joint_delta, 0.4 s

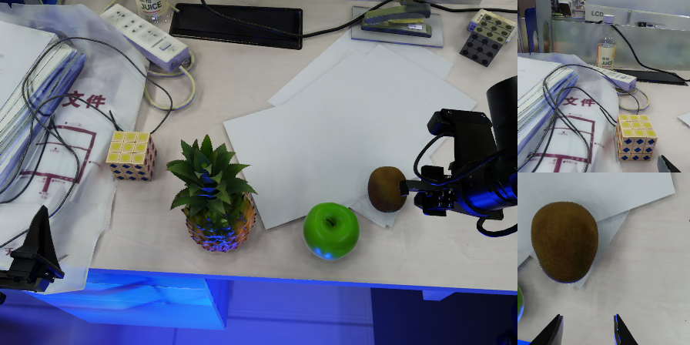R joints 6 87 64 -49 -11 5, 320 -230 86, 24 21 -95, 9 -98 -20, 32. L joints -2 0 2 -2 0 -2, 243 290 155, 100 -4 -7, -4 -100 4, 88. Camera 70 -16 603, 48 3 -88, 7 -100 0

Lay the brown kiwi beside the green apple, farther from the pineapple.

R526501506539512500556
